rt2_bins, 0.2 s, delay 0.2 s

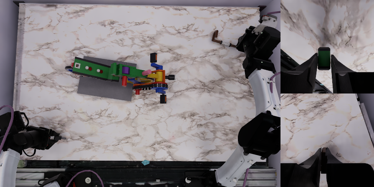R 612 -460 45, 78 -23 -59, -28 -96 0, 10. L 186 352 39, 0 -2 -100, 98 -22 0, 21. Camera 301 0 853, 8 -1 -100, 0 -100 1

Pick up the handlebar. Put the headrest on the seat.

0 129 138 146 132 121 131 255 136 129 133 135 123 114 255
